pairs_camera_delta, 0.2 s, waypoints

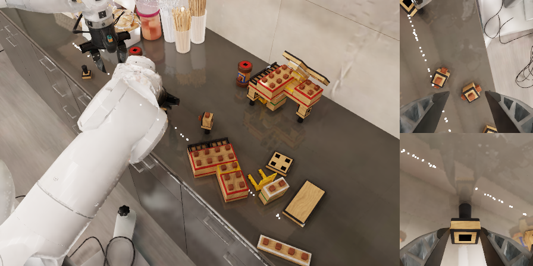R -121 -89 1042, 13 17 98, -96 -22 17, 30. L -276 -206 1007, 0 63 78, -87 38 -31, 43. Camera 807, 0 -63 -78

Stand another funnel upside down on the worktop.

R: position x=-2 y=+5 z=+5 rotation rx=+0.1 ry=-0.2 rz=+0.0 grip=-30 | L: position x=+0 y=+0 z=+0 rotation rx=-0.1 ry=+0.1 rz=-0.6 grip=+1
